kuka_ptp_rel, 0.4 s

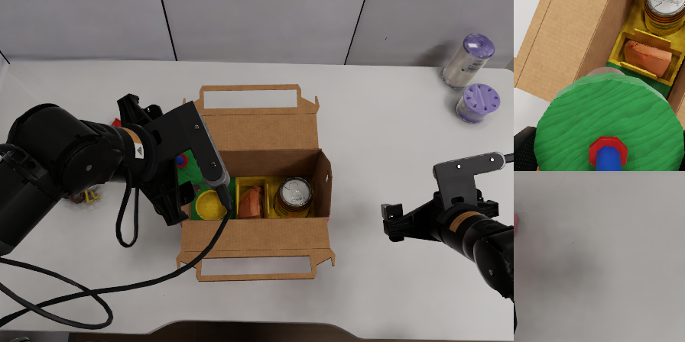R joints 12 58 -31 -4 33 6, 250 -255 190, 56 12 -82, 21 -98 0, 96. L joints -38 78 -77 -2 65 31, 265 103 317, 36 -30 -88, -89 -41 -22, 77. Camera 10 5 863, 40 -1 -91, 0 -100 1

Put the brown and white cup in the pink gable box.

R: GRIP(96.5)
L: PTP_REL {A1 -0.48, A2 2.15, A3 -0.19, A4 -0.24, A5 0.42, A6 1.52}
L: GRIP(65.7)
